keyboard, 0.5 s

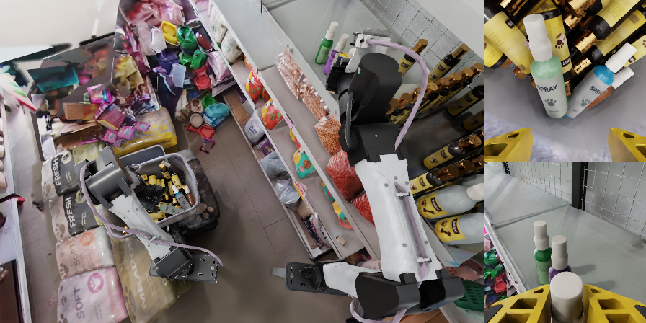R 250 404 427, 19 18 97, 98 -1 -19, 20. L -331 1012 251, 14 99 8, 32 -12 94, 50. Camera 524, 2 92 39, 100 -2 0

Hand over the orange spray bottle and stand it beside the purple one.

R> d1 f1 x20 L> a1 f1 x1
